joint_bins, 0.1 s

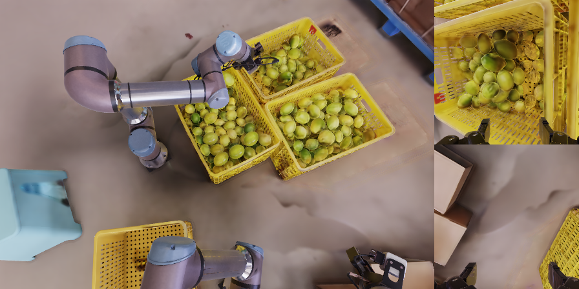R joints 45 -126 110 -93 -69 -40, 376 -440 429, 48 2 -87, 0 100 2, 88. L joints 68 -94 108 -136 -70 -98, 612 382 345, 60 13 -79, -80 17 -57, 64. Camera 89 -85 1158, 19 27 -95, 82 -57 0

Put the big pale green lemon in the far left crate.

128 128 128 128 128 128 255 128 128 128 128 128 128 182
